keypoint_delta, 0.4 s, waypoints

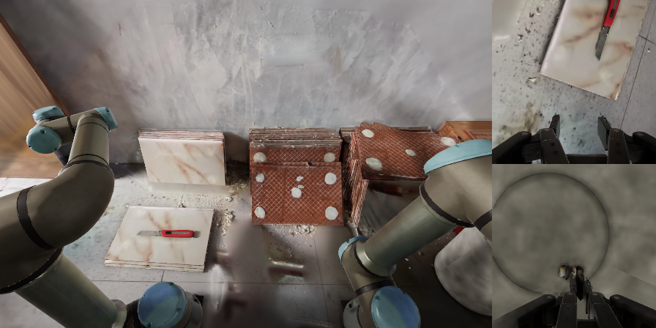R 770 827 310, -30 95 -8, -89 -31 -34, 11. L -615 712 522, 8 96 -28, 26 -29 -92, 49. Camera 930, -2 74 67, 100 3 0

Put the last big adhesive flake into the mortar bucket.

R490546500492498497507502502 L500500500499501504501499496
